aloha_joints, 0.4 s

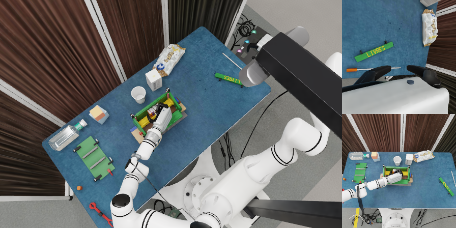R joints 22 -49 -12 -85 -81 88 17, 379 -465 278, 44 28 -85, 86 16 49, 29, tips -9 74 129, -9 126 135, -15 88 81, -33 87 76, -52 92 73. L joints -55 -93 -22 -66 -54 -38 -126, 488 16 142, 84 -3 -54, -2 -100 2, 71, tips -7 54 139, -7 142 147, 6 89 89, 23 90 84, 42 97 82. Camera 139 207 1201, 26 -21 -94, -64 -77 0
[-0.956, -1.626, -0.378, -1.154, -0.942, -0.671, -2.197, 0.69, -0.007, 0.054, 0.139, -0.007, 0.142, 0.147, 0.006, 0.089, 0.089, 0.023, 0.090, 0.084, 0.042, 0.097, 0.082, 0.387, -0.853, -0.213, -1.489, -1.406, 1.536, 0.289, 0.28, -0.009, 0.074, 0.129, -0.009, 0.126, 0.135, -0.015, 0.088, 0.081, -0.033, 0.087, 0.076, -0.052, 0.092, 0.073]

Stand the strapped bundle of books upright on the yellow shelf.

[-0.946, -1.620, -0.382, -1.171, -0.944, -0.670, -2.183, 0.76, -0.007, 0.054, 0.139, -0.007, 0.142, 0.147, 0.006, 0.089, 0.089, 0.023, 0.090, 0.084, 0.042, 0.097, 0.082, 0.387, -0.853, -0.213, -1.489, -1.406, 1.536, 0.290, 0.34, -0.009, 0.075, 0.129, -0.009, 0.126, 0.135, -0.015, 0.088, 0.081, -0.033, 0.087, 0.076, -0.052, 0.092, 0.073]
